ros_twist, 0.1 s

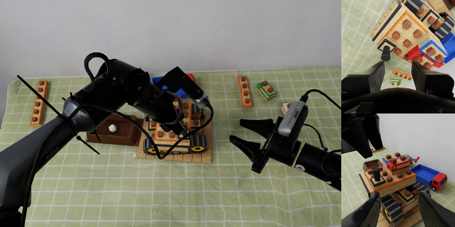R 292 -134 191, 55 81 -20, 83 -56 0, 46. L 329 22 203, 25 -31 -92, 80 59 2, 43. Camera 13 -3 711, 54 5 -84, 1 -100 -5

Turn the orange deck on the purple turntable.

right_twist: {linear: {x: 0.000, y: 0.000, z: 0.000}, angular: {x: 0.00, y: 0.00, z: 0.00}}
right_gripper: {position: 0.045}
left_twist: {linear: {x: -0.055, y: -0.018, z: -0.018}, angular: {x: -0.12, y: -0.07, z: 0.44}}
left_gripper: {position: 0.042}
